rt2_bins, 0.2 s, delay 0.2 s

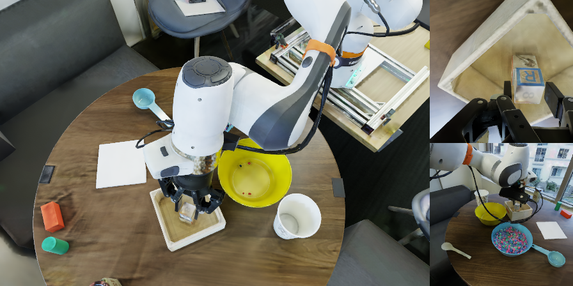R 792 97 65, 31 15 -94, -44 90 0, 42. Camera 857 247 677, -32 -34 -89, -74 67 1

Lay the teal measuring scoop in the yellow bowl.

0 123 116 137 130 133 108 130
